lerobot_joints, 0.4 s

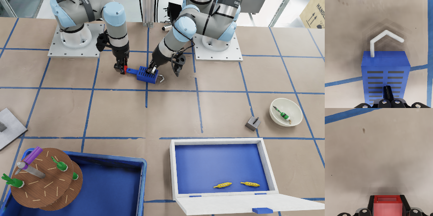R joints 118 -96 148 -142 -90 132, 206 -113 20, 0 0 -100, -96 26 0, 39. L joints -112 -92 -142 -31 64 -98, 241 6 48, -11 -41 -91, 97 -26 0, 0. Camera 878 10 813, -50 6 -86, 2 100 6
{"right_j1.pos": 118.0, "right_j2.pos": -96.4, "right_j3.pos": 148.0, "right_j4.pos": -142.3, "right_j5.pos": -90.0, "right_j6.pos": 132.5, "right_grip.pos": 44, "left_j1.pos": -111.6, "left_j2.pos": -91.7, "left_j3.pos": -142.3, "left_j4.pos": -31.3, "left_j5.pos": 64.4, "left_j6.pos": -98.4, "left_grip.pos": 0}

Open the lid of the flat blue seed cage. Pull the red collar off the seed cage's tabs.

{"right_j1.pos": 117.2, "right_j2.pos": -97.4, "right_j3.pos": 148.9, "right_j4.pos": -142.1, "right_j5.pos": -89.9, "right_j6.pos": 131.6, "right_grip.pos": 0, "left_j1.pos": -111.6, "left_j2.pos": -91.7, "left_j3.pos": -142.3, "left_j4.pos": -31.3, "left_j5.pos": 64.4, "left_j6.pos": -98.4, "left_grip.pos": 0}
